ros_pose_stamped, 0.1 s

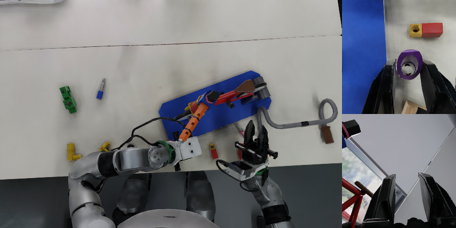R 249 -195 200, 72 15 67, -44 -65 62, 23. L 204 -60 38, 20 -66 -73, -96 -29 0, 21. Camera 176 -7 862, 15 2 -99, 3 -100 -1
right_pose: {position: {x: 0.2489, y: -0.1951, z: 0.2000}, orientation: {x: 0.334, y: 0.229, z: 0.845, w: 0.349}}
right_gripper: {position: 0.0235}
left_pose: {position: {x: 0.2043, y: -0.0597, z: 0.0385}, orientation: {x: 0.746, y: -0.553, z: 0.296, w: 0.222}}
left_gripper: {position: 0.0214}

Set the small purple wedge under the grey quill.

right_pose: {position: {x: 0.2489, y: -0.1950, z: 0.2000}, orientation: {x: 0.334, y: 0.229, z: 0.846, w: 0.349}}
right_gripper: {position: 0.0239}
left_pose: {position: {x: 0.2006, y: -0.0604, z: 0.0278}, orientation: {x: 0.747, y: -0.554, z: 0.290, w: 0.226}}
left_gripper: {position: 0.0001}
